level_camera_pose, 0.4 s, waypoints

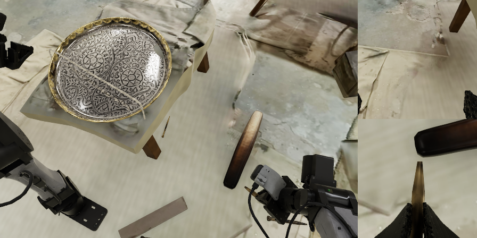R 223 750 181, -39 88 28, 62 3 78, 13. L -447 551 547, 34 57 75, 90 2 -43, 94. Camera 846, 0 87 49, 100 0 0
R556688295461588528562503578013 L388638387534557575590502457094

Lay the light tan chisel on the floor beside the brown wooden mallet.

R570680310465588532570502571000
